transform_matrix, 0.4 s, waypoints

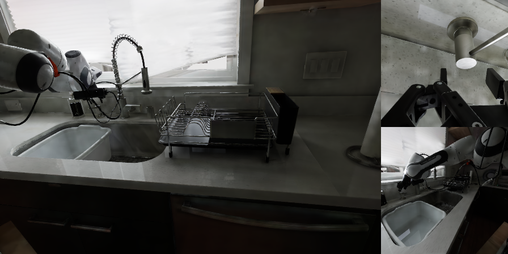R 703 537 101, 41 45 -80, -75 66 -1, 54. Camera 94 -605 413, 73 56 -40, 59 -81 -5
matrix: -0.517 -0.753 0.406 0.703 -0.606 0.658 0.447 0.537 -0.604 -0.015 -0.797 0.101; gripper: 0.054

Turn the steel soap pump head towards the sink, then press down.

matrix: -0.526 -0.755 0.392 0.687 -0.611 0.656 0.443 0.526 -0.591 -0.006 -0.807 0.126; gripper: 0.055
